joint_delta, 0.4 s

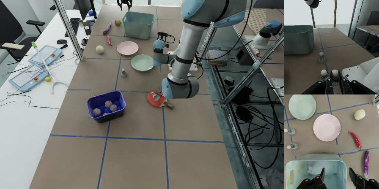R joints 63 -57 110 -119 128 -44, 558 -346 316, 0 -1 -100, 98 -19 0, 70. L joints -15 -119 -93 -161 -117 5, 196 -44 157, -22 -81 -55, -96 26 0, 18. Camera 369 1119 988, 0 -58 -82, -100 -2 1

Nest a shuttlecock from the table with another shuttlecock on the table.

R500500500500500500499 L498461529510498500482
